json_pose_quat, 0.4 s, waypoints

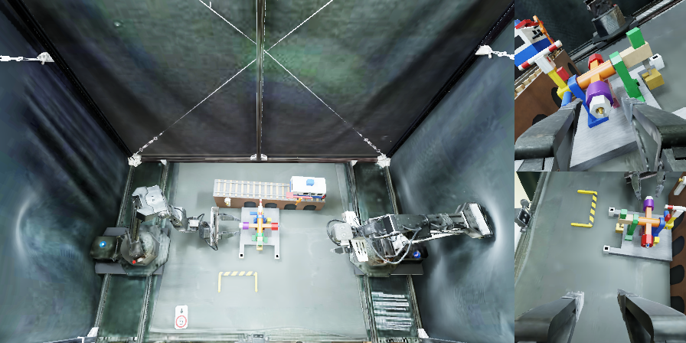R -27 -237 284, -6 59 -81, 99 12 1, 33. L 81 81 92, -3 -100 -2, -88 3 -47, 38. Camera -228 7 1228, 44 0 -90, 0 -100 0
{"right": {"position": [-0.027, -0.237, 0.284], "rotation": [0.229, -0.631, -0.711, -0.209], "gripper": 0.033}, "left": {"position": [0.081, 0.081, 0.092], "rotation": [0.371, 0.360, -0.616, 0.594], "gripper": 0.038}}

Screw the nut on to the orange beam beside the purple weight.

{"right": {"gripper": 0.034}, "left": {"position": [0.084, 0.082, 0.092], "rotation": [0.540, 0.540, -0.467, 0.447], "gripper": 0.039}}
